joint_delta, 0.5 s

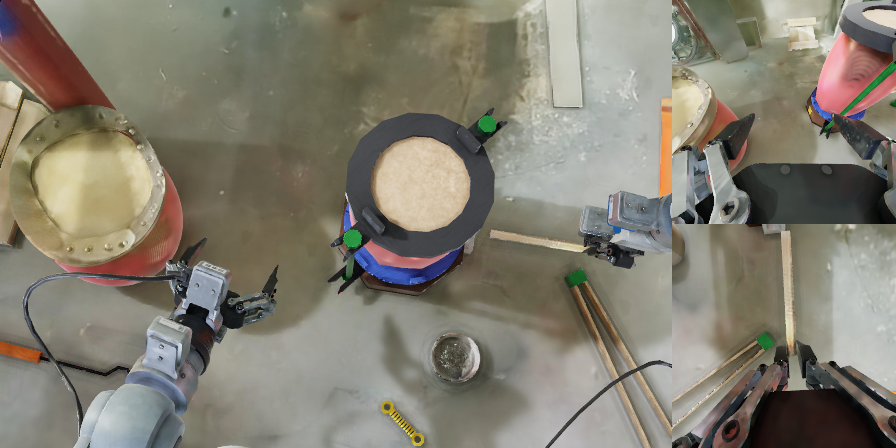R joints -33 52 -19 57 -20 -3 -62, 448 -308 53, 1 21 -98, 100 0 1, 13. L joints 114 -74 -29 -124 -9 16 1, 306 198 246, 81 -15 -57, -18 -98 1, 101. Camera 133 39 1247, 23 4 -97, 18 -98 0

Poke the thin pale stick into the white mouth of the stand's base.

R491504492511493494505487
